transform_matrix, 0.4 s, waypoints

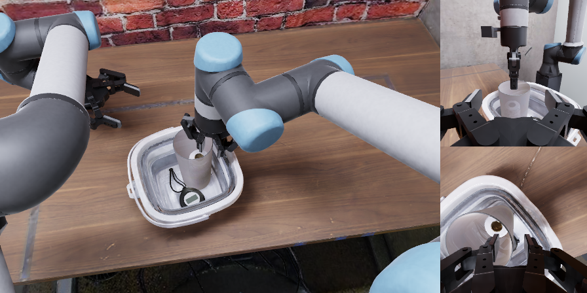R 478 58 170, 3 6 -100, -46 -88 -6, 35. L 567 226 235, -46 -88 -13, -88 47 0, 85. Camera 22 110 875, 54 -9 -84, -16 -99 0
right matrix: 0.887 -0.462 0.027 0.478 -0.463 -0.885 0.057 0.058 -0.003 -0.063 -0.998 0.170; gripper: 0.035
left matrix: -0.059 -0.884 -0.464 0.567 -0.113 0.468 -0.877 0.226 0.992 0.001 -0.127 0.235; gripper: 0.085

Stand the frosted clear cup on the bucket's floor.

right matrix: 0.886 -0.462 0.028 0.473 -0.463 -0.884 0.060 0.039 -0.002 -0.066 -0.998 0.216
left matrix: -0.059 -0.884 -0.464 0.567 -0.113 0.468 -0.876 0.226 0.992 0.001 -0.127 0.235
